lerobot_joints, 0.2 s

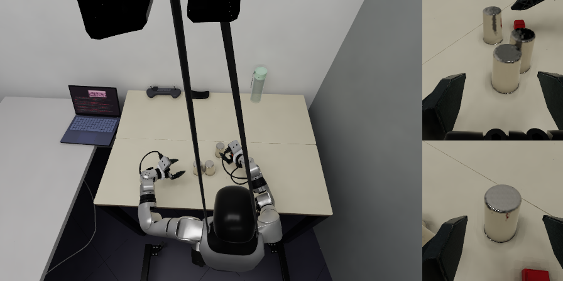R joints -51 -10 15 8 17 52 17, 414 -8 101, 71 56 -42, 62 -78 0, 67. L joints -13 62 7 18 -39 9 -72, 313 213 123, 52 -78 -35, -83 -55 0, 66. Camera -162 42 1031, 56 2 -83, 1 -100 -2
{"right_j1.pos": -50.9, "right_j2.pos": -10.5, "right_j3.pos": 14.5, "right_j4.pos": 7.7, "right_j5.pos": 16.6, "right_j6.pos": 52.1, "right_j7.pos": 17.5, "right_grip.pos": 82, "left_j1.pos": -12.8, "left_j2.pos": 62.2, "left_j3.pos": 7.1, "left_j4.pos": 17.7, "left_j5.pos": -38.9, "left_j6.pos": 8.6, "left_j7.pos": -71.7, "left_grip.pos": 80}

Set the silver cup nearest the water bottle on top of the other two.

{"right_j1.pos": -50.9, "right_j2.pos": -10.5, "right_j3.pos": 14.5, "right_j4.pos": 7.8, "right_j5.pos": 16.6, "right_j6.pos": 52.1, "right_j7.pos": 17.5, "right_grip.pos": 85, "left_j1.pos": -13.1, "left_j2.pos": 62.2, "left_j3.pos": 7.0, "left_j4.pos": 17.8, "left_j5.pos": -38.8, "left_j6.pos": 8.5, "left_j7.pos": -71.9, "left_grip.pos": 81}
